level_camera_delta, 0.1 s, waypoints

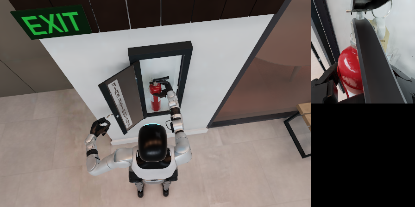R -20 996 662, -95 27 14, 14 0 99, 74, tips -16 41 135, -18 128 129, -48 46 59. L -294 1027 429, 97 -16 18, -18 2 98, 0, tips -1 80 121, 1 86 128, 45 45 60. Camera 1946, -2 87 48, 100 2 0

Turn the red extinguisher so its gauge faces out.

R499502499500499500475t500500500 L500501500500500500500t500500500i500500500
